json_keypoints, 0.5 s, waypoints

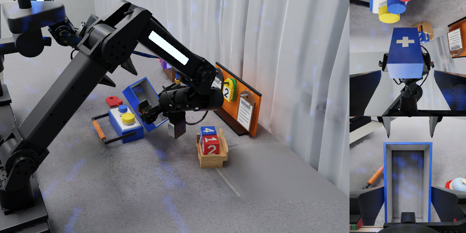R 373 -55 124, -25 85 -46, 94 32 8, 66. L 342 40 173, 33 -87 -36, 94 32 9, 81. Camera 23 -833 611, 41 74 -53, 87 -49 0
{"right": {"points": [403.5, -156.9, 178.9, 332.5, -68.5, 120.7, 413.6, -40.8, 127.4]}, "left": {"points": [301.7, 144.7, 215.6, 389.1, 56.2, 177.0, 294.1, 23.6, 168.4]}}

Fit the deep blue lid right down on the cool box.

{"right": {"points": [407.0, -153.3, 180.5, 339.3, -60.8, 128.7, 410.5, -36.1, 134.9]}, "left": {"points": [301.7, 145.0, 215.9, 389.9, 57.1, 177.3, 293.9, 23.7, 168.7]}}
